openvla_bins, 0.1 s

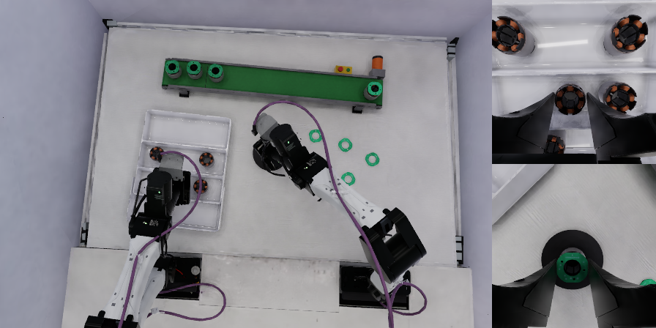R 70 -45 1041, -44 -35 83, 73 -68 10, 43. L -201 57 1025, 8 -51 85, 99 13 -2, 48. Camera 1064, 0 -15 -99

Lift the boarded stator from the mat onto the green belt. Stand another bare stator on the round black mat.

128 128 122 126 128 128 0 128 128 128 128 128 128 9
